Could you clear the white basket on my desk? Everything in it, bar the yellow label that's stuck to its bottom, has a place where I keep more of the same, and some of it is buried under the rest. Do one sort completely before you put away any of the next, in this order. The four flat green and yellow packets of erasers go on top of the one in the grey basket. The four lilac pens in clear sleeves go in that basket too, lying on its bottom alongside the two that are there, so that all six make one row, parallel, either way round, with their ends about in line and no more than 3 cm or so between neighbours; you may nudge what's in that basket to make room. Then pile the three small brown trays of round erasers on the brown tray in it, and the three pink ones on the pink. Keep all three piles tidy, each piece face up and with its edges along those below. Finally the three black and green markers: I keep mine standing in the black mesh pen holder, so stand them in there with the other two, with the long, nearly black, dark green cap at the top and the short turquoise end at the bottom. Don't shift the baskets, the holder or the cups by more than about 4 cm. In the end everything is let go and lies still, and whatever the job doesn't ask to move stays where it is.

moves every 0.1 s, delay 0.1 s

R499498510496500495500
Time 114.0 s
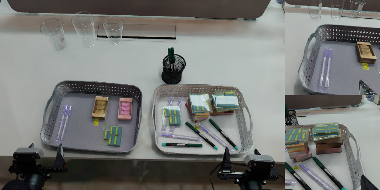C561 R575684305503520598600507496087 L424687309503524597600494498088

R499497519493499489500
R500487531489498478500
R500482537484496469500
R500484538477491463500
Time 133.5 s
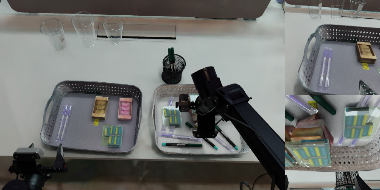C561 R547681342499592539400499500075 L424687309503524597600494498088

R515496505501496500500
R505496503
R499498502
R499498502
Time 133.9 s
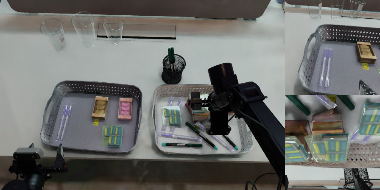C561 R553680343498592539400499497075 L424687309503524597600494498088

R499498502
R499498502
R500498502
R500499502
hold
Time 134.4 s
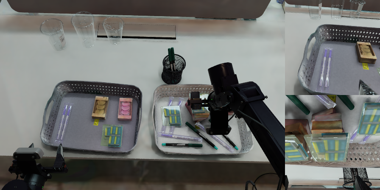C561 R553679343498592539400499496075 L424687309503524597600494498088

hold
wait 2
R498509509
R496517518
R494530525500498500500
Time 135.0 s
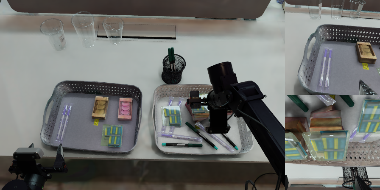C561 R552681346497592540400499496075 L424687309503524597600494498088

R494536527
R496532517
R498526506
R500517501
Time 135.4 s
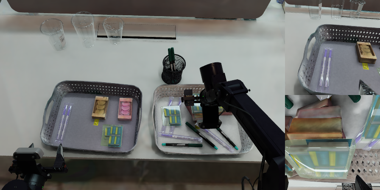C561 R550693353497592540400499494075 L424687309503524597600494498088

R500513501
R500507500
R500505499
R500503498499499500494
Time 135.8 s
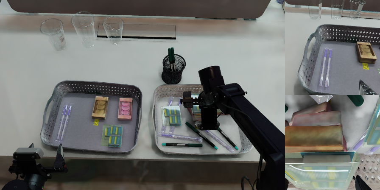C561 R550696354497591541400499494075 L424687309503524597600494498088

R500504498499499500494
R501503498499500500487
R501503498499500500487
R500502499499500500487
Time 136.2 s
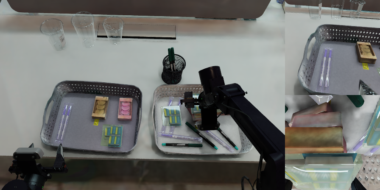C561 R550696354496591540400499493065 L424687309503524597600494498088

R500502499499500500487
R500502499499500500494
R500502499499500500494
R500487499499500500494
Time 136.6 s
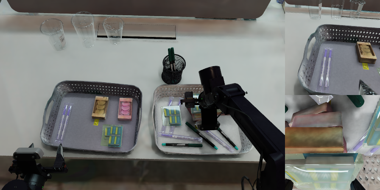C561 R550696354496591540400499493064 L424687309503524597600494498088

R500473499499500500504
R495465498
R489465496
R491478496
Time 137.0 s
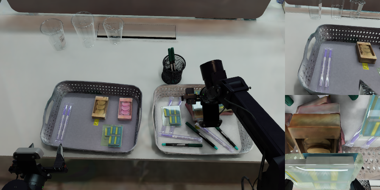C561 R549689353496592538400499493064 L424687309503524597600494498088

R497489498
R502494501
R502493502
R502494502
